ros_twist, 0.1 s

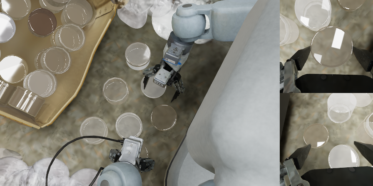R 186 -36 69, -3 58 -81, 100 3 -2, 101. L 159 178 83, 5 -25 -97, -97 -25 2, 92. Camera 130 189 1067, 11 -20 -97, -87 -49 0

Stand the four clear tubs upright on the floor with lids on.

right_twist: {linear: {x: -0.089, y: 0.067, z: -0.032}, angular: {x: 0.12, y: -0.05, z: 0.32}}
right_gripper: {position: 0.101}
left_twist: {linear: {x: 0.237, y: 0.000, z: 0.054}, angular: {x: 0.00, y: 0.00, z: 0.00}}
left_gripper: {position: 0.072}
